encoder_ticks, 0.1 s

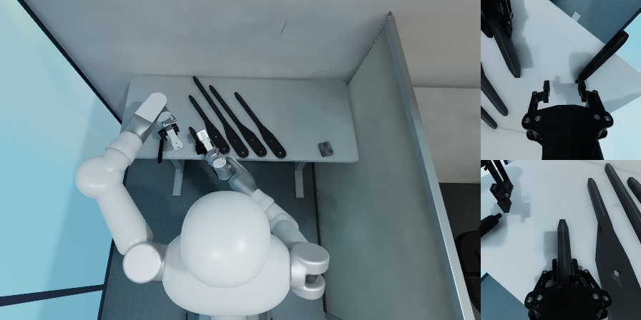R joints 37 -7 -53 -63 34 31 -18, 559 183 15, 71 50 -50, 58 -82 0, 24. L joints -104 33 123 -57 -7 -35 -70, 554 312 92, 7 5 -100, -57 82 0, 46. Camera -4 -19 1202, 38 0 -93, 5 -100 2
2465,1963,1443,1327,2430,2398,1844,24,870,2419,3445,1402,1973,1648,1255,46

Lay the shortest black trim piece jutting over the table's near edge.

2465,1964,1443,1327,2430,2398,1844,14,870,2419,3445,1402,1973,1648,1255,46
